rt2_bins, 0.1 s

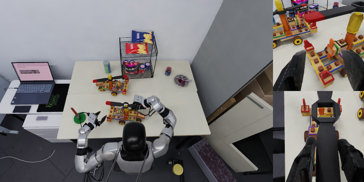R 300 7 236, 10 75 -65, 99 -13 0, 28. L 246 225 213, 81 -54 -24, -56 -83 0, 49. Camera -157 8 1169, 53 -2 -85, -1 -100 2

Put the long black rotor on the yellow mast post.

0 128 128 127 128 128 129 255 128 128 128 128 128 128 103
